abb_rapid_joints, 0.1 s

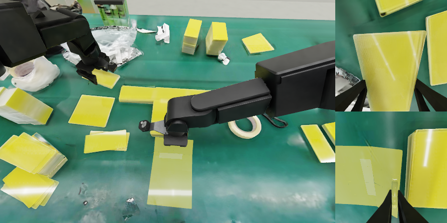R joints -66 16 111 -106 -64 -10 71, 388 -3 40, -3 1 -100, 100 -3 -3, 8. L joints 73 -30 -92 48 -11 -71 5, 652 310 47, 2 1 -100, -94 35 -1, 70. Torso joints 80. Base. Camera 220 25 525, 49 -1 -87, 3 -100 2
T_ROB_R: MoveAbsJ [-66.5,16.4,110.9,-106.1,-64.4,-9.7,70.9], vmax, fine, tool0;
T_ROB_R: g_MoveTo 8.3;
T_ROB_L: MoveAbsJ [72.6,-30.2,-91.9,47.7,-10.5,-71.1,5.3], vmax, fine, tool0;
T_ROB_L: g_MoveTo 70.3;
Set_torso [80.0];
Set_base [0.0,0.0,0.0];

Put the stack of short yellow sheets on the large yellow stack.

T_ROB_R: MoveAbsJ [-68.1,17.1,109.8,-102.6,-63.4,-5.7,66.1], vmax, fine, tool0;
T_ROB_R: g_MoveTo 0.0;
T_ROB_L: MoveAbsJ [69.6,-34.1,-86.1,52.8,-2.8,-73.3,-6.3], vmax, fine, tool0;
T_ROB_L: g_MoveTo 55.4;
Set_base [-0.1,0.0,0.0];
